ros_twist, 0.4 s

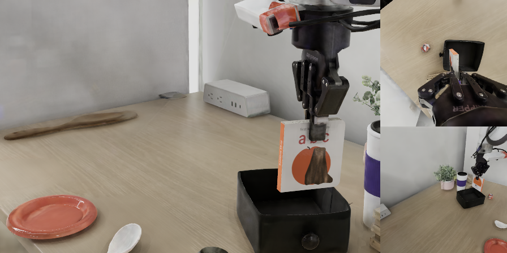R 679 -85 181, 0 0 -100, 48 88 0, 14. Camera 103 -537 426, 59 74 -32, 78 -62 0

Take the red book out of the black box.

twist: {linear: {x: -0.007, y: 0.003, z: 0.001}, angular: {x: 0.00, y: 0.00, z: -0.02}}
gripper: {position: 0.000}
